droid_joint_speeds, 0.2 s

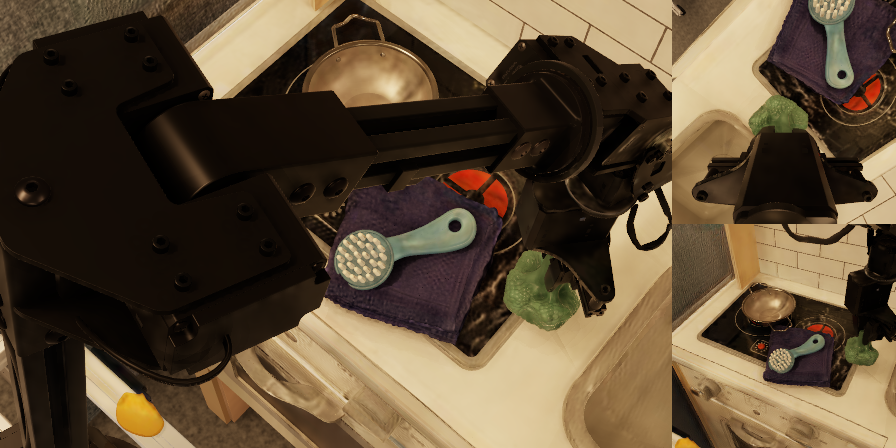R joints -18 14 19 2 57 -158, 300 -96 79, 0 1 -100, 66 75 0, 17. Camera 16 -158 612, 35 30 -89, 65 -76 0

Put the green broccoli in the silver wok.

[0.00, -0.01, 0.01, 0.00, -0.01, 0.00, 0.93]
